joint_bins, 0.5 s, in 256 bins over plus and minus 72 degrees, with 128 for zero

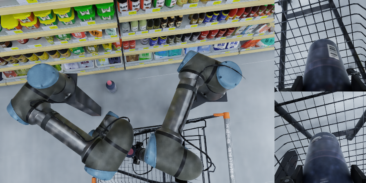R joints 65 -174 -104 13 69 -104, -357 15 -949, 5 35 -94, -98 20 3, 79. L joints -213 -177 -113 37 95 -201, -343 78 -943, -7 -26 -96, 98 -20 -1, 80. Camera -261 6 474, 23 -1 -97, -1 -100 1

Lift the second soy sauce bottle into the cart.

128 127 129 128 128 128 227 128 127 129 129 128 129 228
